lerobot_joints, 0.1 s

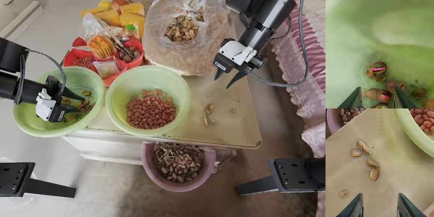R joints 34 99 78 -71 -24 -103, 217 -191 120, -25 33 -91, 70 72 7, 35. L joints -25 75 25 -9 33 96, 200 224 39, 16 -68 -72, -70 43 -56, 33. Camera -68 -20 437, 53 -2 -85, -2 -100 1
{"right_j1.pos": 33.7, "right_j2.pos": 99.2, "right_j3.pos": 78.5, "right_j4.pos": -70.6, "right_j5.pos": -24.3, "right_j6.pos": -103.2, "right_grip.pos": 35, "left_j1.pos": -25.4, "left_j2.pos": 75.0, "left_j3.pos": 24.6, "left_j4.pos": -8.6, "left_j5.pos": 32.9, "left_j6.pos": 96.0, "left_grip.pos": 34}

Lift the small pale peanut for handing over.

{"right_j1.pos": 32.5, "right_j2.pos": 95.8, "right_j3.pos": 72.1, "right_j4.pos": -70.7, "right_j5.pos": -18.1, "right_j6.pos": -107.2, "right_grip.pos": 35, "left_j1.pos": -24.4, "left_j2.pos": 74.9, "left_j3.pos": 24.0, "left_j4.pos": -5.5, "left_j5.pos": 34.8, "left_j6.pos": 96.2, "left_grip.pos": 42}
